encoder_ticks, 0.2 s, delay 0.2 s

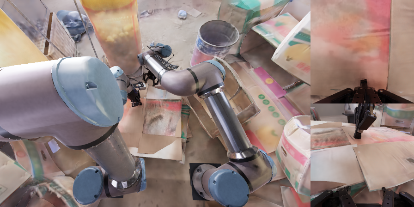R joints -64 -163 -41 -109 127 37, 612 76 103, -75 30 -59, 40 91 -5, 61. L joints -79 -111 -128 -40 74 -254, 444 125 156, -10 -30 -95, 99 -7 -8, 0. Camera 75 0 941, 43 2 -90, 2 -100 -2
1317,194,1585,804,3491,2469,61,1147,790,591,1592,2893,-840,0

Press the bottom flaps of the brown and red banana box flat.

1315,210,1596,775,3488,2481,60,1147,790,591,1593,2893,-840,0
